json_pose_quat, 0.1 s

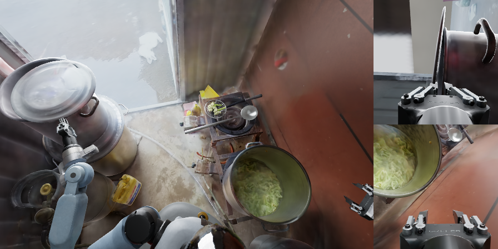R 435 -373 475, 52 4 -85, 85 -2 52, 50. L 174 767 440, 52 85 0, 0 0 -100, 13. Camera 92 92 1155, 39 21 -90, 48 -88 0
{"right": {"position": [0.435, -0.373, 0.475], "rotation": [0.176, 0.684, 0.676, 0.210], "gripper": 0.050}, "left": {"position": [0.174, 0.767, 0.440], "rotation": [0.681, -0.680, 0.192, -0.193], "gripper": 0.013}}

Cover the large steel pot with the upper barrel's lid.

{"left": {"gripper": 0.000}}
